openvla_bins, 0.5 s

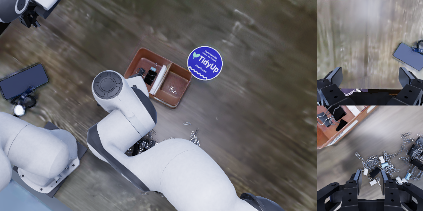R -116 6 1126, 0 16 99, 38 91 -15, 29. L -311 -263 982, -3 17 99, -56 81 -15, 85. Camera 1252, 0 -17 -99

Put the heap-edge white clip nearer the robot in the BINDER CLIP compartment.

97 145 140 127 121 85 88 128 128 128 128 128 128 255
